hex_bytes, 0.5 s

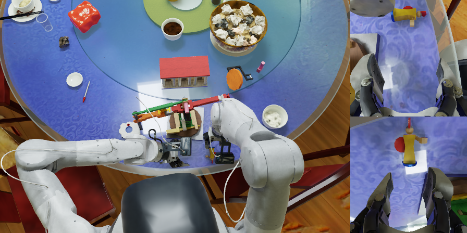R 147 1088 300, -8 99 -15, -100 -8 -1, 47. L 42 1098 259, 79 61 8, 0 13 -99, 84. Camera 1139, -1 93 36, 100 1 0

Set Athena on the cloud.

7FD8109157E78087FB9F680080080080080080053B
